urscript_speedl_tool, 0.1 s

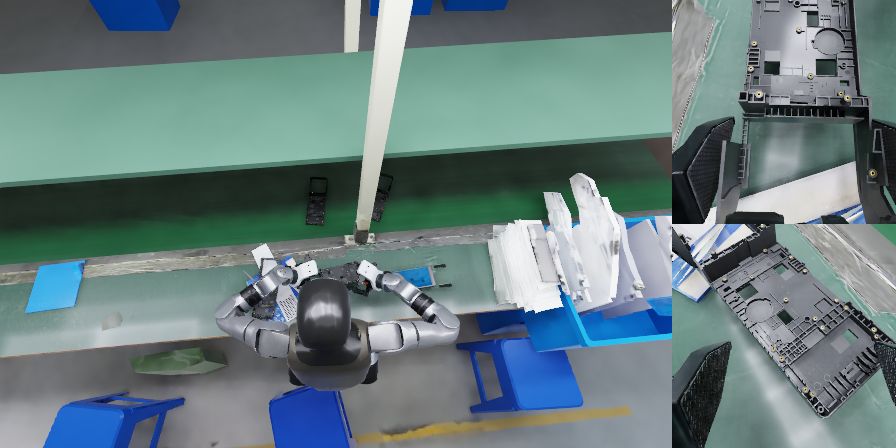R 55 1048 342, -74 58 34, 43 3 90, 81. L -71 1061 340, 68 71 17, 25 -1 -97, 75. Camera 1131, -1 88 47, 100 1 0

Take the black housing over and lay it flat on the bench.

speedl(in_tool([-0.063, 0.082, -0.072, -1.35, 0.28, 0.72]), a=5) # right
rq_move(0) # right
speedl(in_tool([-0.027, 0.024, 0.018, 0.98, 0.01, -0.97]), a=5) # left
rq_move(76) # left
